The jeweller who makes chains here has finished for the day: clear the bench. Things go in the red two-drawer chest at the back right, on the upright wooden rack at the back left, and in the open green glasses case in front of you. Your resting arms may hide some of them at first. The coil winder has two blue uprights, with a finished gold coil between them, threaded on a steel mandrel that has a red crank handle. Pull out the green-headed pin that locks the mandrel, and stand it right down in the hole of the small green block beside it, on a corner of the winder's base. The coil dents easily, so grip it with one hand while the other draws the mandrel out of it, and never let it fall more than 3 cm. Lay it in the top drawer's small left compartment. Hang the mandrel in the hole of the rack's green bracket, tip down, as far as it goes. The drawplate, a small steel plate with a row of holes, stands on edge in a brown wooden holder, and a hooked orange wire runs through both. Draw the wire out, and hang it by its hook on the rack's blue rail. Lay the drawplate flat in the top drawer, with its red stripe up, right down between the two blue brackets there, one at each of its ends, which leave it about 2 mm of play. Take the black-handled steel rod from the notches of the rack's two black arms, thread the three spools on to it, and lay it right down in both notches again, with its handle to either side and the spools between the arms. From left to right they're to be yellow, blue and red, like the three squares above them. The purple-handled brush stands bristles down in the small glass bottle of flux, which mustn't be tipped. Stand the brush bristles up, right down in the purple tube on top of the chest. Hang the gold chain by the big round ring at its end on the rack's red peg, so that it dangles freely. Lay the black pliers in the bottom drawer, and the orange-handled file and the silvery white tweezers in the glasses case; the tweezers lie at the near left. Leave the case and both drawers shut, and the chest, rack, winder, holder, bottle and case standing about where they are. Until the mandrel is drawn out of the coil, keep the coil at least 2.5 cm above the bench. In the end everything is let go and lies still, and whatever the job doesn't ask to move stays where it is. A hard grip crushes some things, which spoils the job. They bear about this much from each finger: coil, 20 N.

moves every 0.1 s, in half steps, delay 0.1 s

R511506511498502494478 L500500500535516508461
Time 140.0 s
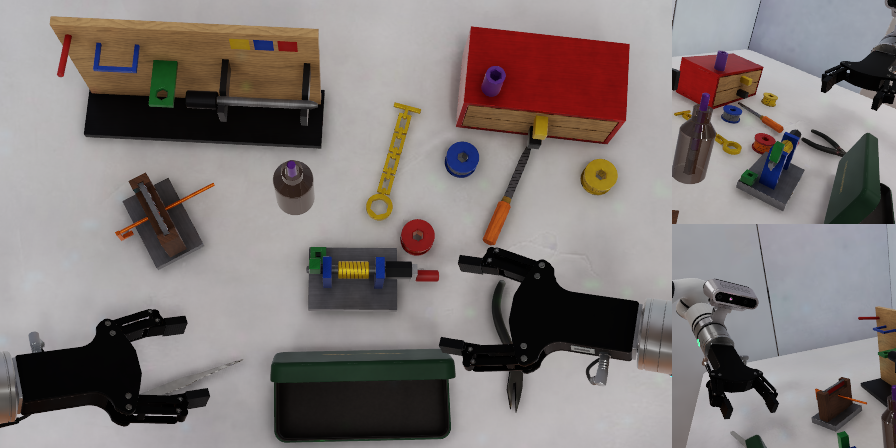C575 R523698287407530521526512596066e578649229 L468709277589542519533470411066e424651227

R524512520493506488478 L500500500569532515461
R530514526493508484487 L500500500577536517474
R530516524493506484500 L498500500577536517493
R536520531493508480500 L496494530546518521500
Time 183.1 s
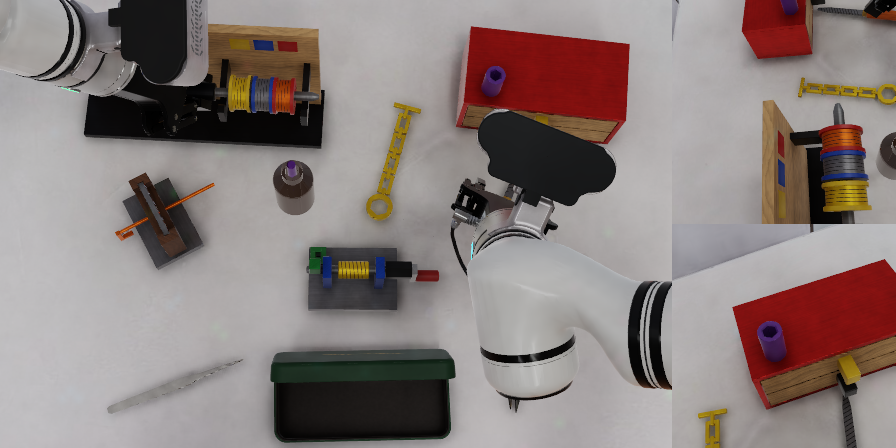C575 R538718315515586549591507460041e568615266 L469698334534592522495525403016e430627265

R504506500499502490500e487530489 L496508504
R504506500499502490500e491538485 L496506504502500502490
R510512495499504492500 L496506504
R504506496 L498504502
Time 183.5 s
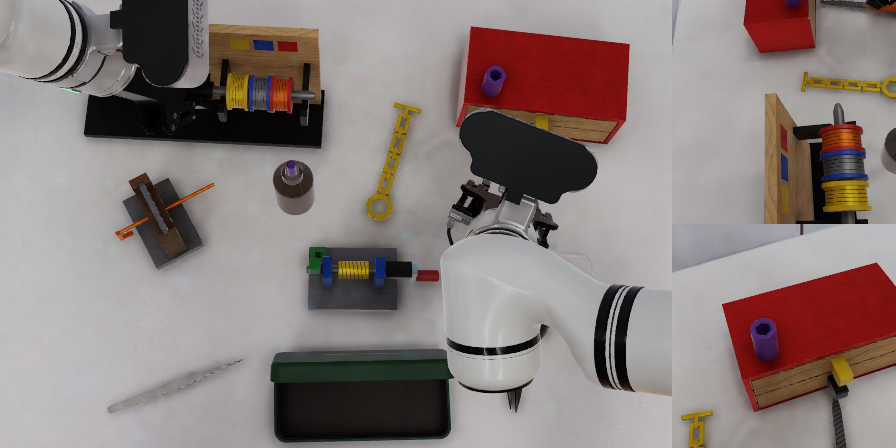C575 R539719315521585548591501458041e566619265 L469698335533592523495526404016e430628265

hold
hold
hold
hold
R500514502500500500481 L502510502
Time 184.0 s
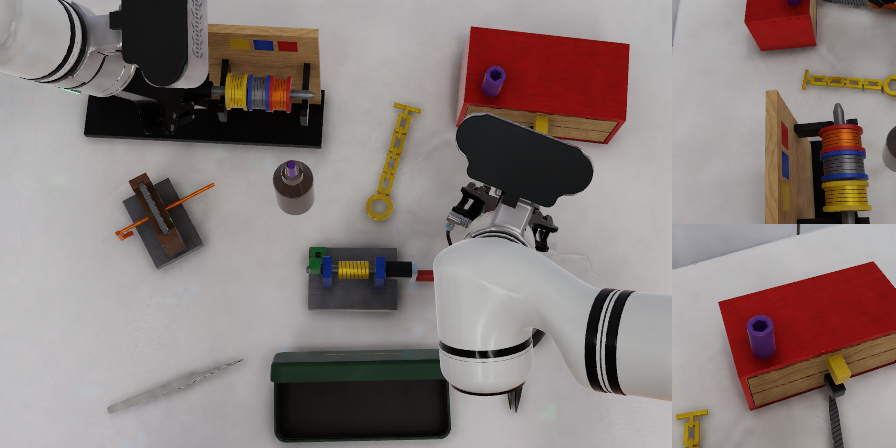C575 R539719315522585549591501458037e564621264 L469699335533592523495526404016e430628265

R502524504500500500481 L504518502
R500526502498498500488 L504520500
R498516500e503528484 L502510500
R498512500e505530482 L500508500
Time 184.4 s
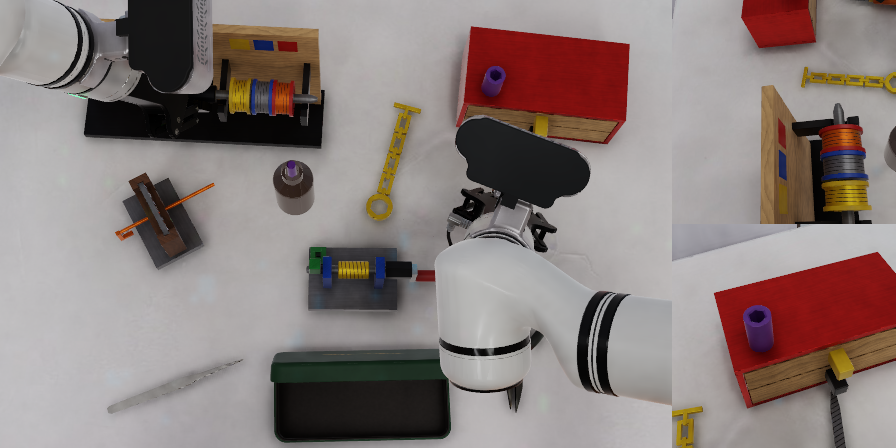C575 R539722316521585548592500460022e564623263 L469702335533592523495526404016e431628265

R504516500 L500508500
R502514500 L500508498
R498512502 L500508500
R498512500 L500508500
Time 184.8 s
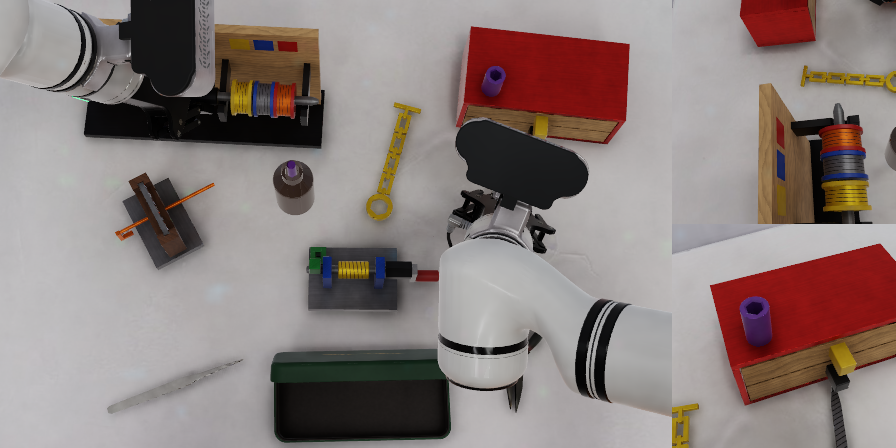C575 R540725316521585548591500459022e564627260 L469704335533592523495526404016e431629265

R500510500 L500508500
R500510502e501518488 L502506500
R500508502e501518488 L500504500
R500504498
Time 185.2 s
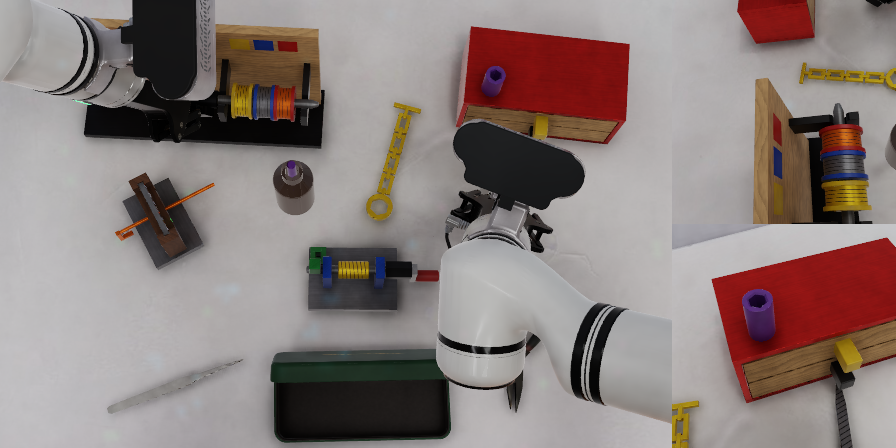C575 R540727317521585548591500459022e564628259 L469705335533592523494526404016e431629265

hold
hold
hold
R500500500500498500478 L500500500500500500514
R500500500500498500478 L500500500500500500511
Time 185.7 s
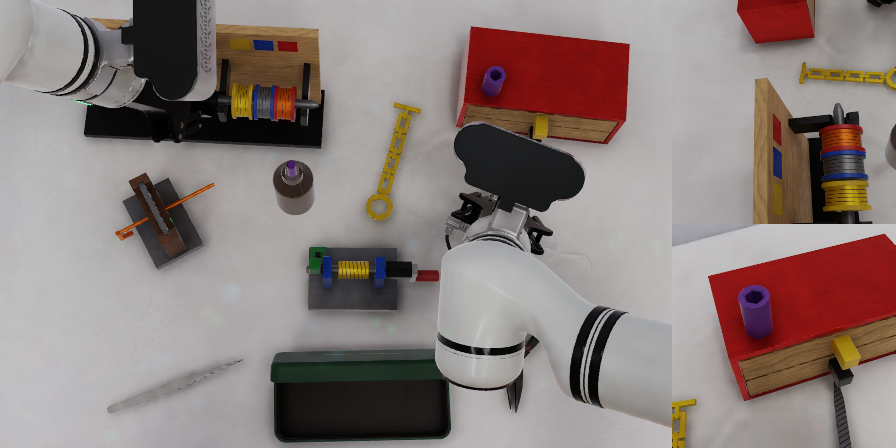C575 R540727316521585548591500460012e564629259 L469705335533592523494526404021e431629265

R502500500500500500489 L500500500500500500509
R502500502500500500489
R502500502500500500489
hold
L489474493
L479446485
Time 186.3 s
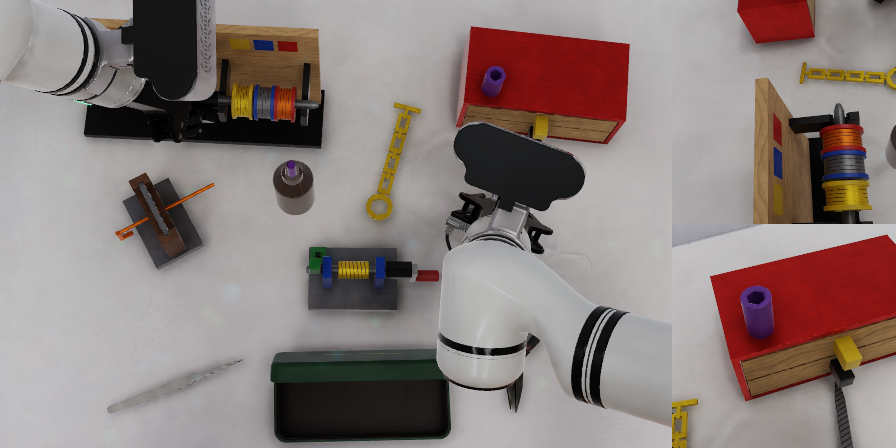C575 R540727317521585548592500460012e564629259 L469703335533592523494526404026e430629264

L481462491
L476492478492486501500
L471504458484474501500
L466512450482470503500
